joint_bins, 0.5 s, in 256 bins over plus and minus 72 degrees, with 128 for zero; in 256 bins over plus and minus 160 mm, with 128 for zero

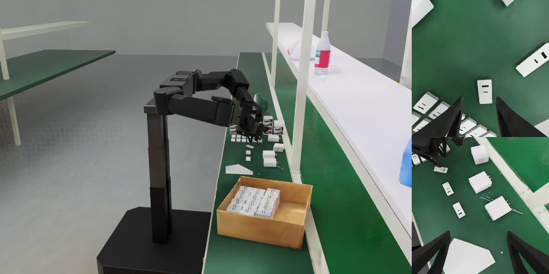R joints -97 44 113 -123 -90 -16 30, 497 -63 170, 31 59 -75, 88 -47 0, 72. L joints 82 -48 -108 110 84 21 -68, 493 213 50, 1 1 -100, -69 -73 -1, 42. Torso joints 117. Base. Camera 525 -1834 807, -14 93 -34, 99 15 0

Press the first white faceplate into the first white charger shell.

128 128 128 128 128 128 128 184 125 127 128 133 129 140 129 107 128 128 128 128
